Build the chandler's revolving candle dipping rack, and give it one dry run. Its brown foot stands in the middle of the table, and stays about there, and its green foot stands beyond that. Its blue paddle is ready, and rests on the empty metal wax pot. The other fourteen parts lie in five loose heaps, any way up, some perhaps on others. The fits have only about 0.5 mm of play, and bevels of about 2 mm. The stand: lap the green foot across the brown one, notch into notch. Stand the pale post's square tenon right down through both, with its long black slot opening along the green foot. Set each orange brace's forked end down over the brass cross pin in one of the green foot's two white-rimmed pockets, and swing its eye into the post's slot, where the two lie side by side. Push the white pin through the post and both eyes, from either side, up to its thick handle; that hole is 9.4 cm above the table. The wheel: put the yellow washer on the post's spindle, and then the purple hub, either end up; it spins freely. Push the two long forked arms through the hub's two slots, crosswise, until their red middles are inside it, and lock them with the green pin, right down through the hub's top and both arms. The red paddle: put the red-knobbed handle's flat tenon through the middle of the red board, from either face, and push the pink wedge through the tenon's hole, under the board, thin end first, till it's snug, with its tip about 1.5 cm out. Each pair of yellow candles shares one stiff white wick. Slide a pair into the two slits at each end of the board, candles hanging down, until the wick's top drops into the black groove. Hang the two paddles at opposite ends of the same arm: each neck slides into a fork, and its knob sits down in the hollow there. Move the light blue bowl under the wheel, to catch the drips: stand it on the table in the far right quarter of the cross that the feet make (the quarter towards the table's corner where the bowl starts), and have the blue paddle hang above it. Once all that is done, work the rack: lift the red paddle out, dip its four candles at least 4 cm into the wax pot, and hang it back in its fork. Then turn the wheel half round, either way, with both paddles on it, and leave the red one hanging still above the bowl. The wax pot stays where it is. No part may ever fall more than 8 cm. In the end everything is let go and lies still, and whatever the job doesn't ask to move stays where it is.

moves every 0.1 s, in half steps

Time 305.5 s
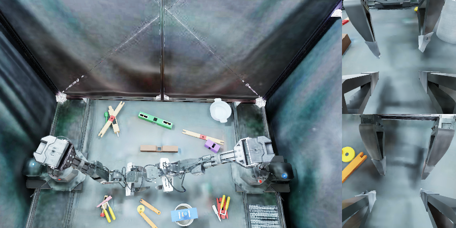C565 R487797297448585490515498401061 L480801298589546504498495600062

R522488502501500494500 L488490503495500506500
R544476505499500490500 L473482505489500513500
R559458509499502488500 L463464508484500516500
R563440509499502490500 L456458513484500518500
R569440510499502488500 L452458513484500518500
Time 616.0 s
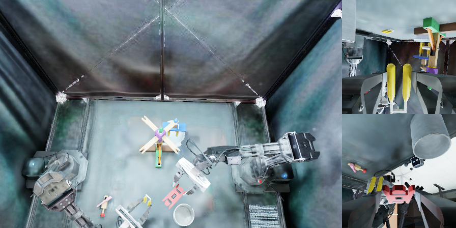C565 R513755278454575453429500570043 L483772270564521574576495435034

L556478468530510485490
L548482471522508486490
L545486473517506488490
L541488478515504490490
L534488482513504491490
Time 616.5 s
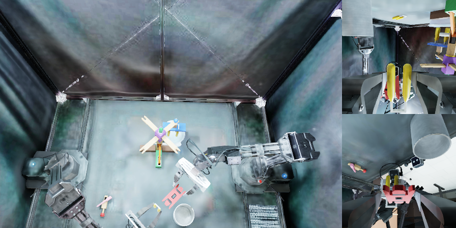C565 R513755278454575453429500570043 L493770265569506572572500431034

L528486483509504491490
L517488488507504493490
L514488498505502494490
L514488502505500494490
L516488502503500494490
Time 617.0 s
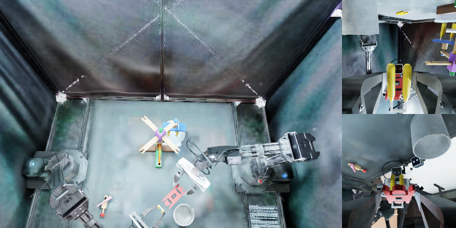C565 R513755278454575453429500570043 L497770264570502571571500430034

L518490504
L518490504
L514492500504502496490
L506490497
L503490494
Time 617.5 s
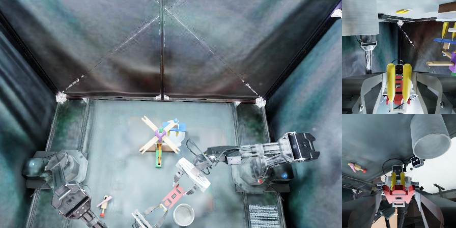C565 R513755278454575453429500570043 L499770265570501572572500430034

L503490494
L502490496
L502490496
L501490494
L500494498
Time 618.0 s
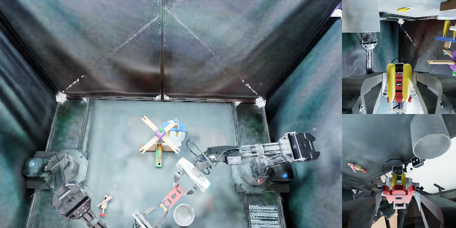C565 R513755278454575453429500570043 L499769265570499571571500430034

L500496498
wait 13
L504502504
L507504509498500498490
L511502511
L509502511
L507502509
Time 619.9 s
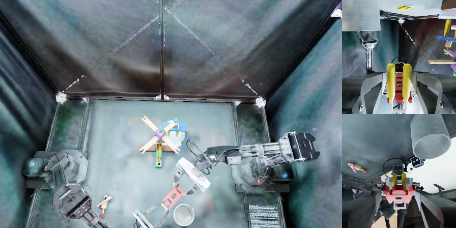C565 R513755278454575453429500570043 L500769265570499571571500430034

L503502506
L504500504
L504502504
L504500504
L502502504
L502502504
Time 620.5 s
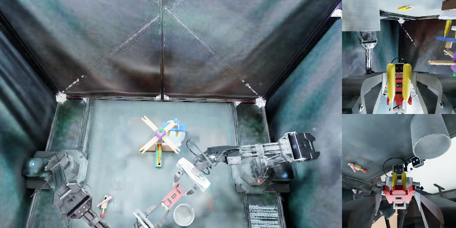C565 R513755278454575453429500570043 L501769266570499571571499430034

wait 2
L502502504
L505504509
L505502511502500500490
L507504513
L509504513
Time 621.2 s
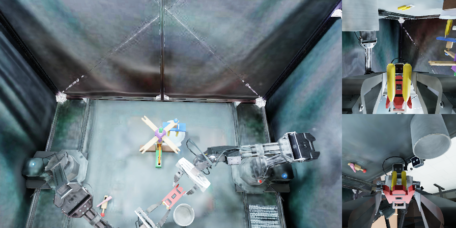C565 R513755278454575453429500570043 L502769268570498571571499430034

L511500511500500498490
L507502507
L508500505
L509498505
L510496503
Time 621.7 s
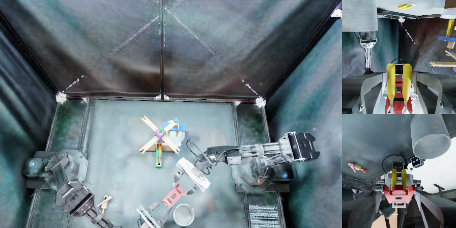C565 R513755278454575453429500570043 L504769269570498571571498429034

L509498505
L511496505
L508502501
L504508498
L501508494498502498490
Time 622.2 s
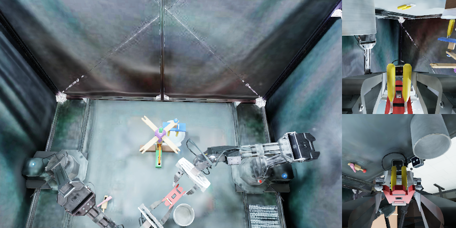C565 R513755278454575453429500570043 L505770271570498571571499430034

L500506498498500498490
L502504502500500500490
L500504500
hold
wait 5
L500502498500500502519
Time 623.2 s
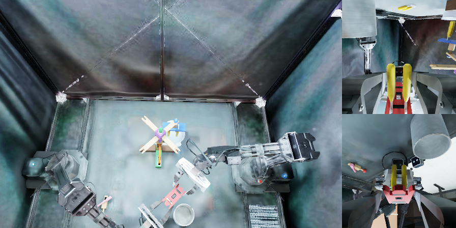C565 R513755278454575453429500570043 L505770271571498571571498429035

L500502498500500502519
L500502500500500500516
hold
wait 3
L491500489
L482500482
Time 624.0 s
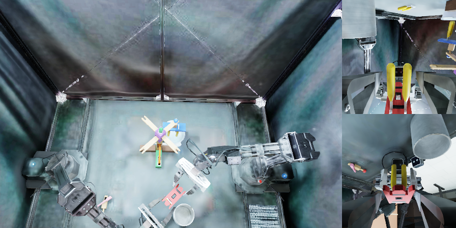C565 R513755278454575453429500570043 L505771271570498571571498430051

L467502470500500502500
L452504458498502504500
L433512466491504511500
L422514479484506516500
L445498492485504510500
